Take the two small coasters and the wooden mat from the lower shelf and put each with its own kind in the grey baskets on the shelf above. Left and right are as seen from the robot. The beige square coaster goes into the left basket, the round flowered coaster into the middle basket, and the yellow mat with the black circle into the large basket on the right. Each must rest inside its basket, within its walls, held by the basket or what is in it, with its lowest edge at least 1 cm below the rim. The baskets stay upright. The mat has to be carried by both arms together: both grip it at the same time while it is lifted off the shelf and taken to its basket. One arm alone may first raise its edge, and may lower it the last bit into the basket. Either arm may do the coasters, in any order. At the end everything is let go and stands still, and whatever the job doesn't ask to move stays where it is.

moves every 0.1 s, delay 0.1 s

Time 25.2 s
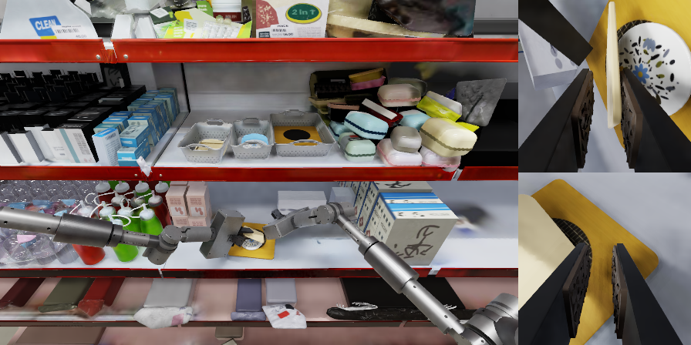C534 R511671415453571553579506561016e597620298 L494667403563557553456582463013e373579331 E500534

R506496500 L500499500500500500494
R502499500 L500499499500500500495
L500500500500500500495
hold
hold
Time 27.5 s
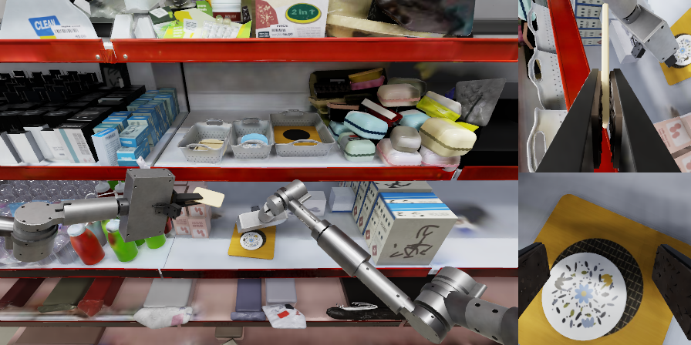C534 R498668412481582555595501531071e575612305 L464601373570538561471592475003e328542305 E500534

R492502499499503498500 L484442511505500495500
R497508500 L484444522505499495500
R499509500 L488460541504499497500
R500508500e494501494 L492476555502500498500
R500506500e494502494 L497489561
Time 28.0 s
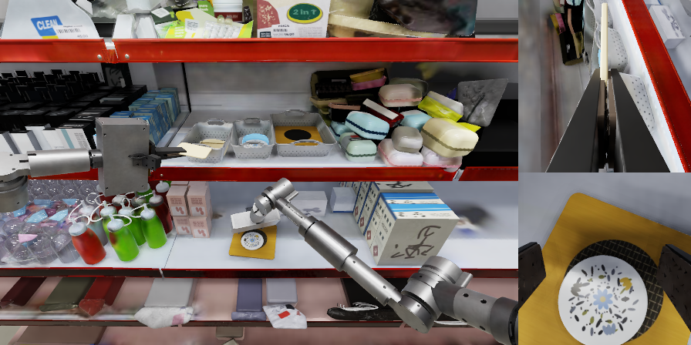C534 R494670412486583554597499526077e569607307 L456572386572527564480596483001e323532295 E500534

R499505499 L499498562
R499503499 L501501563
R499502499 L501501563
L502500547
L502500533
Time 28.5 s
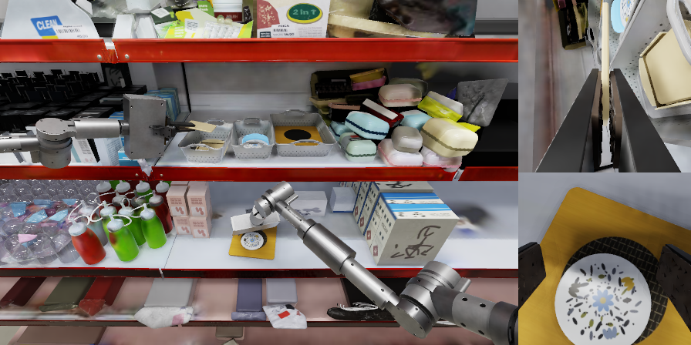C534 R494672412486583554597499526077e567608305 L455571418572526565481597483003e331540309 E500534

L501500516
L501500504
hold
hold
hold
